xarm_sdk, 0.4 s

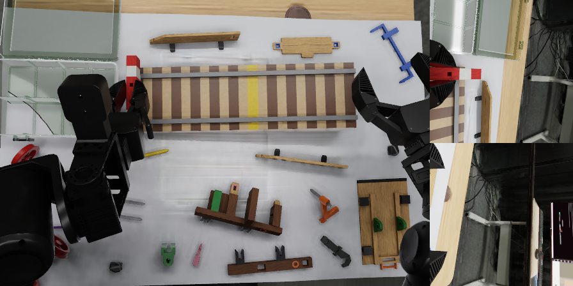R 471 -330 130, 92 26 -29, 27 -96 -3, 94. L 423 78 78, 70 -9 -70, 0 -99 13, 17. Camera 295 -1 699, 7 -10 -99, -1 -100 9
right.set_servo_cartesian([470.5, -330.4, 130.0, -175.1, -72.8, 10.9])
right.set_gripper_position(850)
left.set_servo_cartesian([422.8, 77.6, 77.6, 169.5, -44.3, 7.3])
left.set_gripper_position(152)

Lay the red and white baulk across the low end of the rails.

left.set_servo_cartesian([422.0, 76.7, 76.5, 169.6, -44.4, 7.0])
left.set_gripper_position(0)
